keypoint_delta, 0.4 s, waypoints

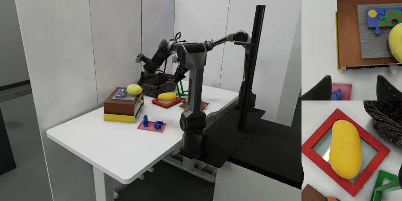R 158 475 1496, -55 83 3, 6 0 100, 100. L -44 400 1218, -54 82 19, 25 -6 97, 45. Camera 636, 0 38 92, 100 -1 0

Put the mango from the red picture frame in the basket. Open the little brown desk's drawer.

R452540498525501476507517476 L508544564492502485500498492
